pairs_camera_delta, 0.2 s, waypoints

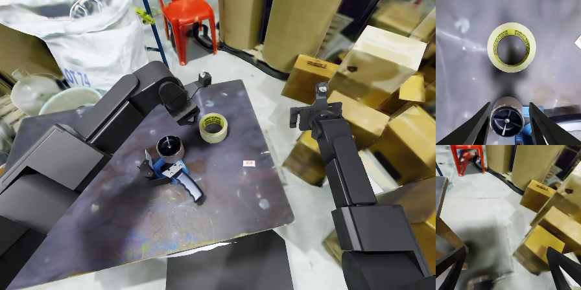R 299 -118 640, 7 -49 87, 99 -10 -14, 99. L -84 -84 572, 23 32 92, 56 73 -39, 45. Base. Camera 613, -2 -47 -88

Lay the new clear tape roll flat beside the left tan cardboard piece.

R: position x=+0 y=+0 z=+0 rotation rx=+0.1 ry=+0.0 rz=+0.0 | L: position x=+36 y=-1 z=-1 rotation rx=-1.1 ry=+0.5 rz=+3.2 grip=+1
